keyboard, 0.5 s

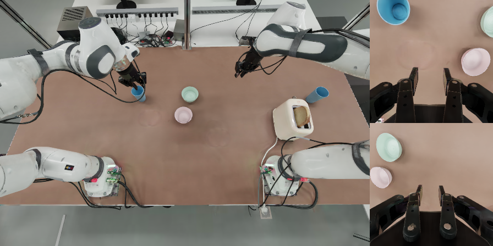R 300 664 533, -22 97 -6, 94 23 25, 30. L -242 643 444, 13 99 3, 98 -13 11, 36. Camera 932, -1 94 35, 100 1 0

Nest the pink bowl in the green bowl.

R> d5 r4 s1 x1 L> d40 f38 s22 q2 l2
